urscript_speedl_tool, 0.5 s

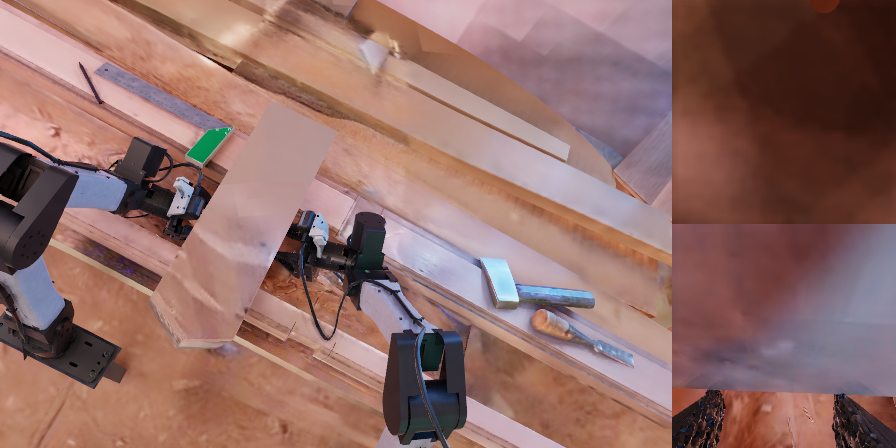R 93 830 323, -92 28 27, 31 11 94, 55. L -25 858 358, 94 28 -19, -22 9 -97, 57. Camera 932, 23 89 40, 97 -25 0

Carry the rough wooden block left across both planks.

speedl(in_tool([-0.001, 0.011, -0.020, -0.03, 0.00, 0.02]), a=5) # right
rq_move(103) # right
speedl(in_tool([-0.004, 0.000, -0.009, 0.01, 0.01, -0.02]), a=5) # left
rq_move(101) # left
